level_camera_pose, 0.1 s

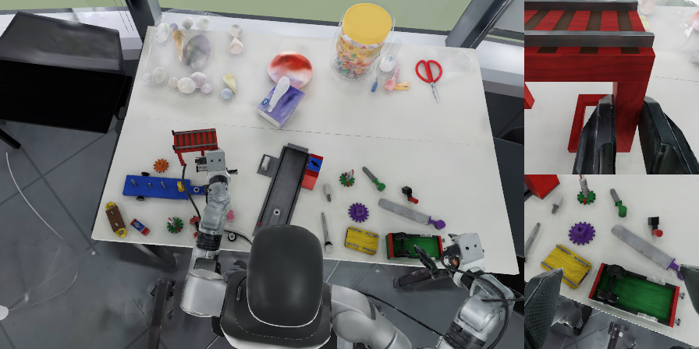R 414 808 170, -24 61 75, 96 1 30, 86. L -117 907 452, -15 27 95, 99 4 14, 14. Camera 993, 2 92 39, 100 -2 0
R604702293476561575596501530086 L471727363485527595599504514014

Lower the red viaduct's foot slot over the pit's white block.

R603702293476561575596501530086 L473726363489527596599503511000
